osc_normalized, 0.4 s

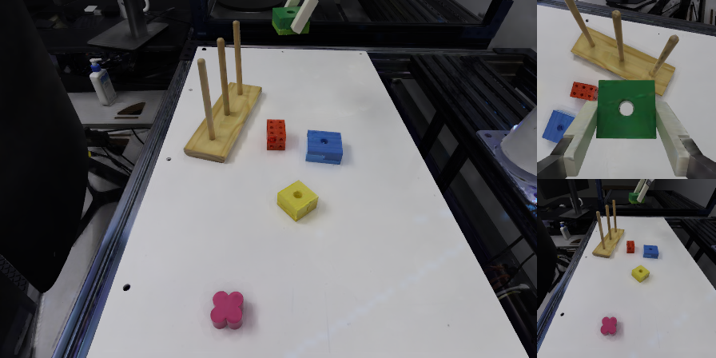R 505 -179 210, 48 12 -87, 21 -98 -2, 59. Camera 563 449 416, -2 -69 -72, -100 1 3

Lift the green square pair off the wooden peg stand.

[-0.157, -0.013, -0.283, -0.001, -0.001, 0.301, 0.50]
